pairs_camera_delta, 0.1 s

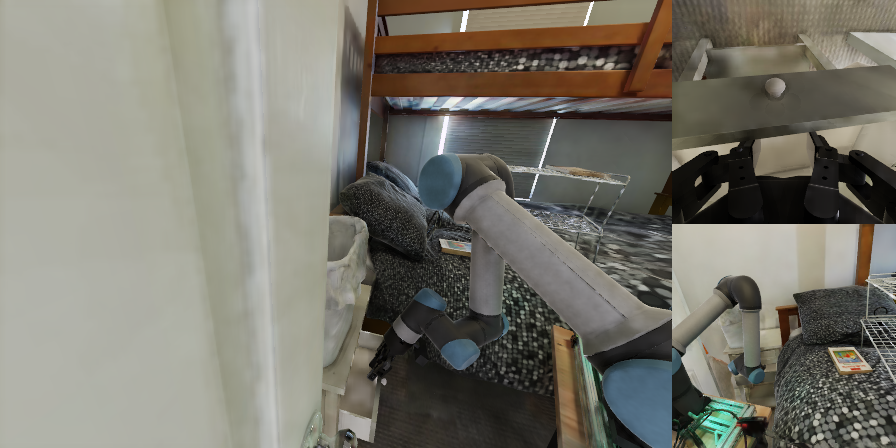R 114 440 756, -52 81 26, -25 15 -96, 42. Camera 456, 4 -94 -34

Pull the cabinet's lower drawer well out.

position x=+15 y=+3 z=-2 rotation rx=-0.5 ry=+0.5 rz=-1.1 grip=-1
